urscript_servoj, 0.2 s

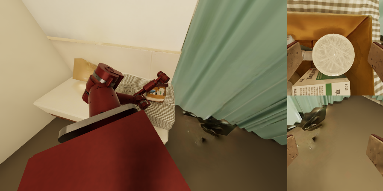R joints 118 -77 -87 -77 18 54 -10, 603 -393 155, 80 2 -60, 3 -100 0, 74. L joints 42 82 -92 -62 5 84 -45, 573 609 160, 43 21 -88, 74 -64 21, 72. Base. Head 63 45. Camera 39 67 794, 32 60 -73, 89 -45 2
servoj([2.0671, -1.3394, -1.5152, -1.3397, 0.3205, 0.9383, -0.1659]) # right
rq_move(0) # right
servoj([0.7352, 1.4278, -1.6038, -1.0885, 0.0941, 1.4574, -0.7795]) # left
rq_move(7) # left
set_base([0.000, 0.000, 0.0000])
set_head([1.0998, 0.7838])

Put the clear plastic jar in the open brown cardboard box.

servoj([0.7275, 1.4263, -1.6024, -1.1021, 0.0926, 1.4751, -0.7776]) # left
rq_move(0) # left
